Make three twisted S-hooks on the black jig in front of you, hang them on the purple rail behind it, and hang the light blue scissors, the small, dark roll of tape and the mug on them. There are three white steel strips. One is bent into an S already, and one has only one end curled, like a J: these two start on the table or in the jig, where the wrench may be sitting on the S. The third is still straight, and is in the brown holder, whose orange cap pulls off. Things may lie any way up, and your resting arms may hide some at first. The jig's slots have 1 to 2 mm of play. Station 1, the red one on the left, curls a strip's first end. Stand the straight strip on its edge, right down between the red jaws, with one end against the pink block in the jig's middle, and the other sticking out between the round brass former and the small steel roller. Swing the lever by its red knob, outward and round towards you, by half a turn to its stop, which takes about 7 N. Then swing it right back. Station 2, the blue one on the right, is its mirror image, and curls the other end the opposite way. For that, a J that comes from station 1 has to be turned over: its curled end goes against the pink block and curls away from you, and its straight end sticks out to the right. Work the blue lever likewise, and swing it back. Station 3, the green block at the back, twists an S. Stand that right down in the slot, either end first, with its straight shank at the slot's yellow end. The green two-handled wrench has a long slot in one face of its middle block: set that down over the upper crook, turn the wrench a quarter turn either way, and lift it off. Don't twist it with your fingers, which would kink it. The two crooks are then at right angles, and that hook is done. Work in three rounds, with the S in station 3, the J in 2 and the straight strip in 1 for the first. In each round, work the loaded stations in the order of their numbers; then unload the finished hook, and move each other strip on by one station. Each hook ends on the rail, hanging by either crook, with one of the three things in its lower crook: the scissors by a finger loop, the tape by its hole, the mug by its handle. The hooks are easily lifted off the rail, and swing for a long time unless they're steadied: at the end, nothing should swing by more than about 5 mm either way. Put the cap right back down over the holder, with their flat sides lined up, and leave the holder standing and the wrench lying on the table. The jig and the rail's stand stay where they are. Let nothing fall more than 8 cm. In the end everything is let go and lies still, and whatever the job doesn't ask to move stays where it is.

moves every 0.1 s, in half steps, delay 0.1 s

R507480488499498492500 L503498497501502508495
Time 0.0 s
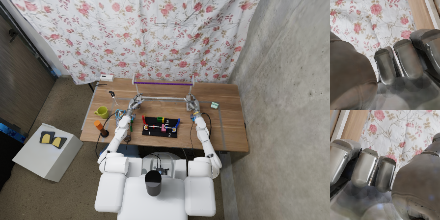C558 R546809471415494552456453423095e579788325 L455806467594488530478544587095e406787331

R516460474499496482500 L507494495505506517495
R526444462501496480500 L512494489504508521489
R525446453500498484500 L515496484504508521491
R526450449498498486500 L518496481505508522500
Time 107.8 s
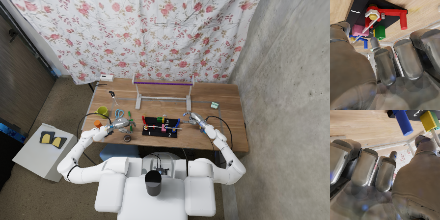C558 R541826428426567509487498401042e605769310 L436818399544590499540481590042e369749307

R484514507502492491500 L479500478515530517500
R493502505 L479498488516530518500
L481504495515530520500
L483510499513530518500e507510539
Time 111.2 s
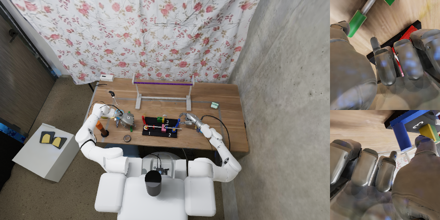C558 R534833429430571506492500400043e601774314 L427838417497599517598500521042e381749352

R495510503
R492512501
R489512501
R493510502
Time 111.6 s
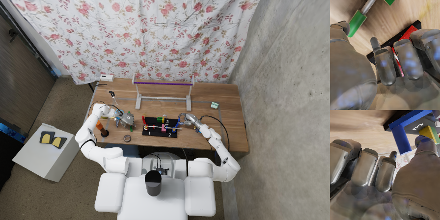C558 R532835429430571506491500400043e600775315 L427838417497599517598500521042e381749352

R497506503502500501460
R502502501502500501460
R502502501500502500486
R502502501500502500487
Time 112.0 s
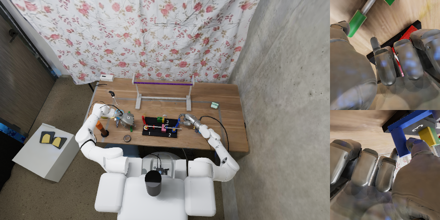C558 R531836429429570506492500400017e599775315 L427838417497599517598500521042e381749352

R502502501500502500487
hold
hold
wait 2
R521502486
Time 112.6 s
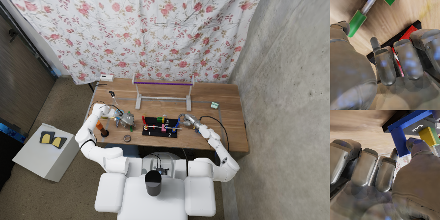C558 R531836429429571506492500400017e600775315 L427838417497599517598500521042e381749352

R541502471
R549502455
R546502447
R537504438
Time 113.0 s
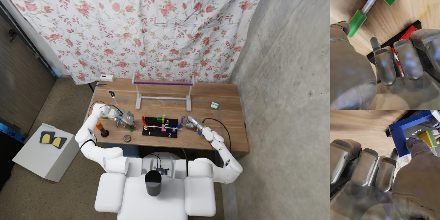C558 R538836423429571507491500400017e603772311 L427838417497599517598500521042e381749352

R530504431
R518504427
R506504425
R493504425
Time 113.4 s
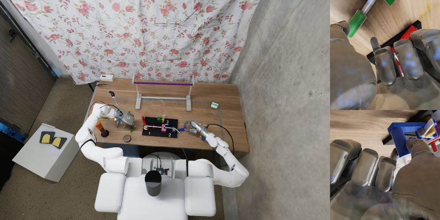C558 R543836410430571507491501400017e608766302 L427838417497599517598500521042e381749352

R483504425
R471502428
R461502427
R446502433
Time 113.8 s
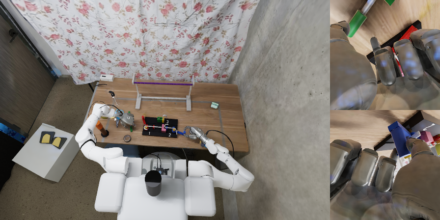C558 R540836399430571508489501401017e611760295 L427838417497599517598500521042e381749352

R435502437
R423502446497494503490
R417502459e483526471
R426502484e479536475
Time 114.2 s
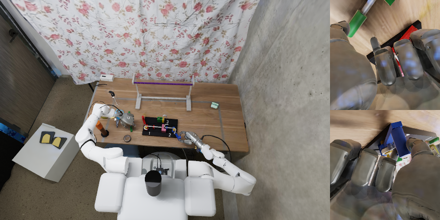C558 R528836388429571506492501400017e611758291 L427838417497599517598500521042e381749352

R434502496
R434502508
R435502517
R440502526
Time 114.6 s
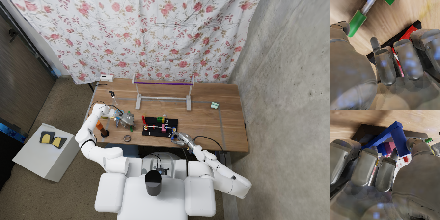C558 R514836387429570506492500400017e607766288 L427838417497599517598500521042e381749352

R448502533
R472502521
R492502509
hold
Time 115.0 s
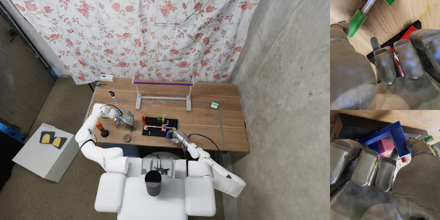C558 R506836391429570506492500400017e603772290 L427838417497599517598500521042e381749352

hold
R526502487
R550502473
R569504476
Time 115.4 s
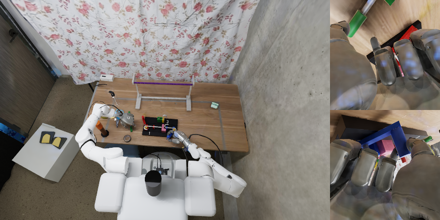C558 R508836389429570506492500400017e604770289 L427838417497599517598500521042e381749352

R574504485
R573504492
R576504507
R577504519
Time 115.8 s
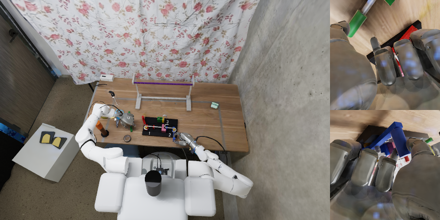C558 R521836386428570505493500400017e609762288 L427838417497599517598500521042e381749352

R575504525
R570504541
R565504553
R562502557
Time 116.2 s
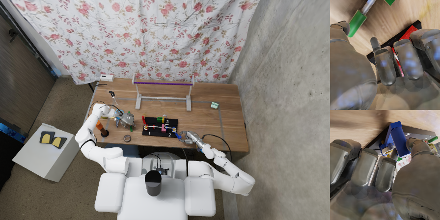C558 R533836390428569504493499400017e611760291 L427838417497599517598500521042e381749352

R552502573501506496490
R533502573
R523502564
R507502565
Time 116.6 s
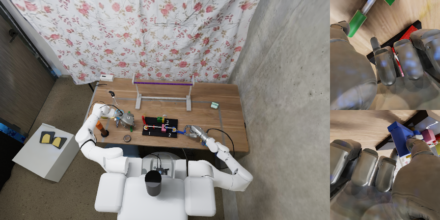C558 R542836404429571506491500400017e610763298 L427838417497599517598500521042e381749352

R496502572
R492502571
R478502562
R473502553
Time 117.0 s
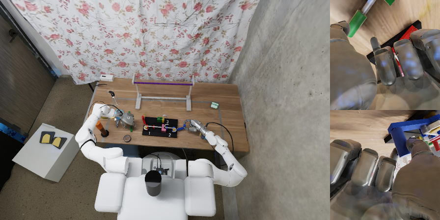C558 R542836417429570506491500400017e606769306 L427838417497599517598500521042e381749352

R472502544
R475502534
R485502521
R486502514
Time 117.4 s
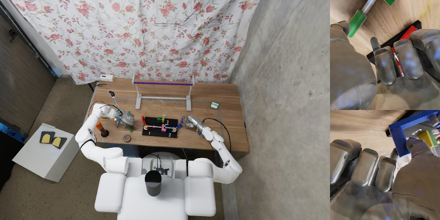C558 R537836425429570506491500400017e602774312 L427838417497599517598500521042e381749352

R484502513
R486502511
R487502510
R488502508
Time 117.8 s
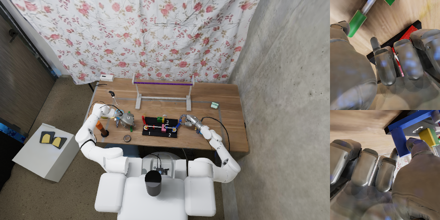C558 R534836428429570506491500400017e600775313 L427838417497599517598500521042e381749352

R488502508
R488502508
R491502508
R496502505
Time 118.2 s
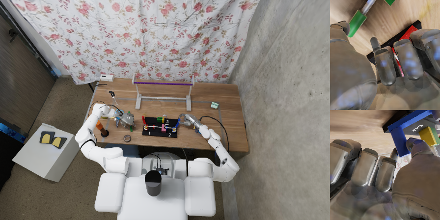C558 R532836429429570506491500400017e599776315 L427838417497599517598500521042e381749352

hold
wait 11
L497514503
L496526505
L499530504
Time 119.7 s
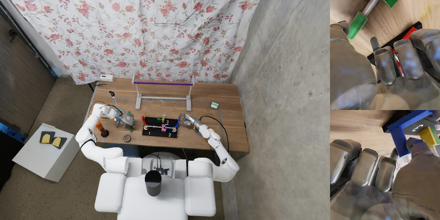C558 R531836429429571506491500400017e599776315 L426840417496599517598500521042e382750352

L502524507501502498500
L502520507
L502510504e501488511
L502506504e500486510
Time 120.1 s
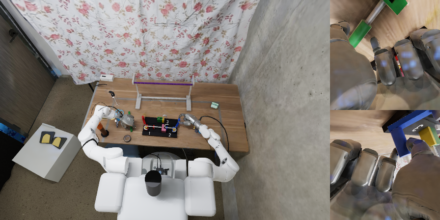C558 R531836429429571506491500400017e599776315 L427845417498599517598499521042e384751354

L492510507
L494512508
L501512506
L501510506
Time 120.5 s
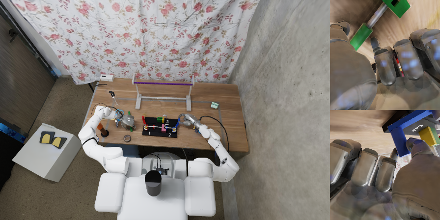C558 R531836429429571506491500400017e599776315 L426848417497599517598500521042e385750355

L502504504502500501460
L502500504502500501460
L502498504500500500487
L500498503500500500488
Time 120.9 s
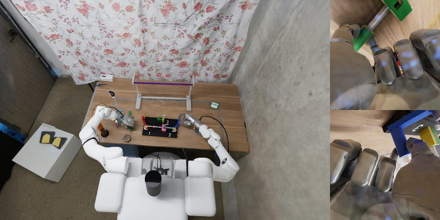C558 R531836429429571506491500400017e599776315 L426849418496598517598500521015e385751355

L500498503500500500488
L500498503500500500488
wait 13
R499502502500500500532
R499502502500500500532
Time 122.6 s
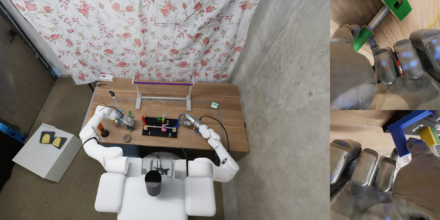C558 R531836429429571506491500400019e599776315 L426849418497599517598500521015e385751356

R499502502500500500520
hold
hold
hold
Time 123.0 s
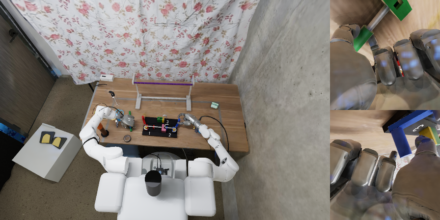C558 R531836429429571506491500400042e599776315 L426849418497599517598500521015e385751356

hold
R518482499
R535464498
R549448496502506504500 L500486500
R549446493501512511500 L500472500
R530470491501508508500 L499474504
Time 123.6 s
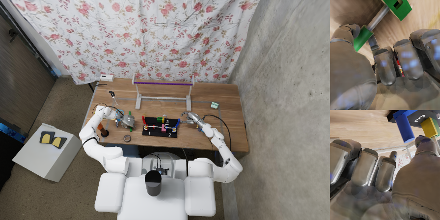C558 R538828430428569508488500401042e603772312 L426847417497599516598500521015e385750355

R534462489500514513500 L508452506
R546436488500522523500 L519426502
R560420487500526526500 L546406506e475456493
R559418481498526524500 L565408506e481458498
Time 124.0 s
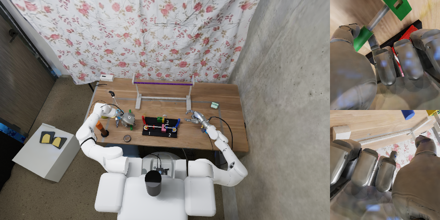C558 R547817429421559518476498403042e607766305 L430837417497599515598500521015e382747354

R558414480497524523500 L577418503
R553410479496520520500 L583426503503504503490
R543422481497516516500 L580440503504506501490
R537436483497512513500 L572454504504508498490
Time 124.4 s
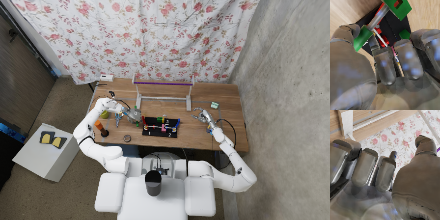C558 R559799427417545531461492408042e613756295 L445821417496599516598500521015e381741355

R533444485496512512500 L564462503503508500490e511480524
R520464491497508507500e498494468 L544472502e506476518
R520460491498506509500e496498466 L542474503503506503490
R528446491497508510500 L552474503502506501490
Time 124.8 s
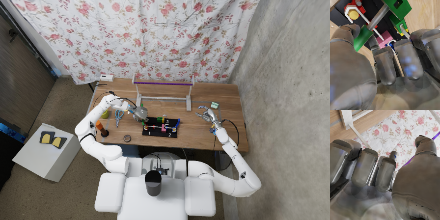C558 R565789425416540537455486412042e614751287 L457815417497598517599500516015e383739359

R533432491498510512500 L571466501501508498490
R519456492499506507500 L546478501
R519460492497506507500 L546480501502506501490e515480523
R523450490493508512500 L558478501502506501490e523478529
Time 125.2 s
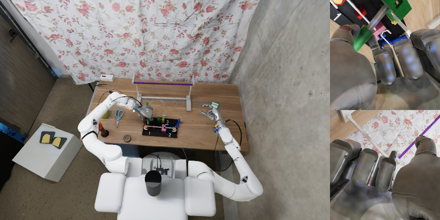C558 R570779424416534541451481415042e613750281 L467810417498598517599499513015e387738364

R529436490496510512500 L571472501503510500490
R519456492498506506500 L547480502503506500490
R512470494496504505500 L547486502502506501490
R509476495494506508500 L560488502502508501490
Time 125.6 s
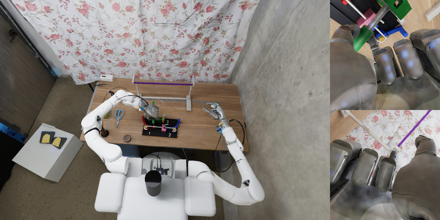C558 R575770422416530545448475419042e613748276 L478806417499598518600500508015e392735369

R509470495494506508500 L578484499501510498490
R505480497496502505500 L551488500e530484524
R501490498 L543504501500508500490e532486524
L544514502502510501490
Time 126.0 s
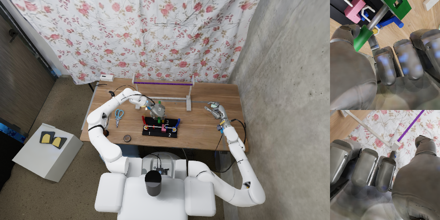C558 R577765422416528546446470421042e612747274 L490804417500598519600499503015e399735374

L550514499502510501490
L542510498500508500490
L528506500
L514512498
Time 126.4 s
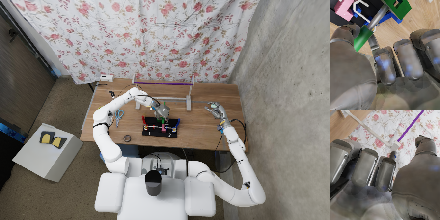C558 R577765422416528546447470421042e612747274 L498807417501598519600500497015e406734378

L504518501500502500490e505492504
L503520500e505490504
L499518502
L500514503
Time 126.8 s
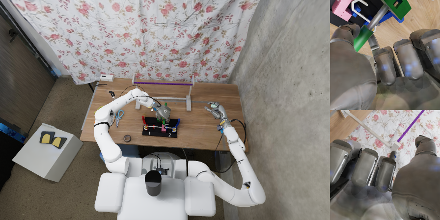C558 R577765422416528546447470421042e612747274 L499810417501598519600500495015e408734379

L502514501
L504516498
L503514497
L503508497
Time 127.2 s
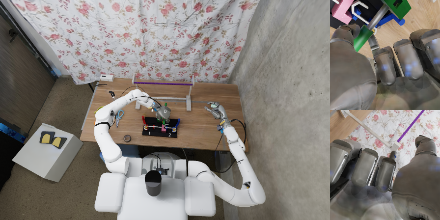C558 R577765422416528546447470421042e612747274 L499813417501598519600500495015e409735380

Le500492503
Le500490503
hold
hold
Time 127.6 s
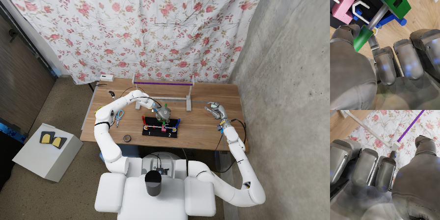C558 R577765422416528546447470421042e612747274 L499814417501598519600500496015e409734380

hold
hold
hold
hold
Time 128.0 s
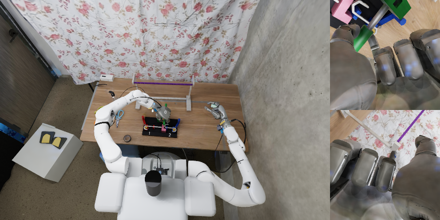C558 R577765422416528546447470421042e612747274 L499814417501598519600500495015e409734380

hold
hold
L499504502505502497490
L500510503509502495490
L498518499505502497490
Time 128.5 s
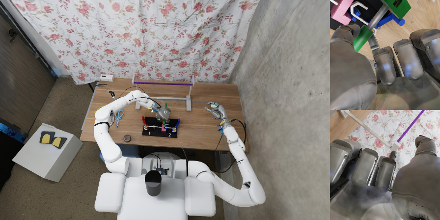C558 R577765422416528546447470421042e612747274 L499814418502598522600499495015e408734379

L501522496
L503514497
L503514497
L500516497
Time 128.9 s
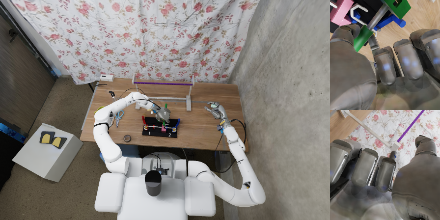C558 R577765422416528546447470421042e612747274 L499816418504597524600498494015e407736379

L500518497
L500518497
L501518498
L501516498
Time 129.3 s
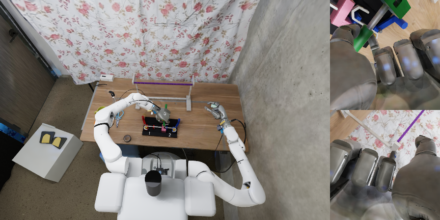C558 R577765422416528546447470421042e612747274 L499819418504597524600498494015e407737378

L500512497
L500506497
L500504497
L501504498
